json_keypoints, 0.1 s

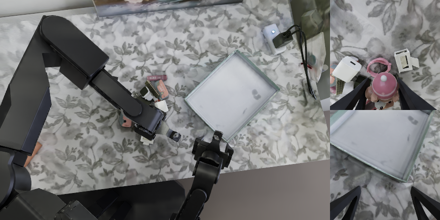R 419 -133 67, 65 13 -75, 36 -92 16, 82. L 319 76 83, 0 0 -100, -98 -19 -1, 46. Camera 277 -22 947, 13 11 -99, 65 -76 0
{"right": {"points": [341.1, -148.2, 157.3, 400.8, -85.9, 59.4, 437.4, -180.3, 75.3]}, "left": {"points": [318.7, 75.4, 202.5, 286.8, 69.8, 82.3, 351.6, 82.2, 82.7]}}

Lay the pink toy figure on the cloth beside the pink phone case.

{"right": {"points": [356.0, -85.4, 186.5, 390.2, -29.9, 75.0, 441.6, -108.1, 92.5]}, "left": {"points": [281.4, 130.5, 202.1, 251.0, 128.7, 82.4, 309.8, 133.8, 81.9]}}
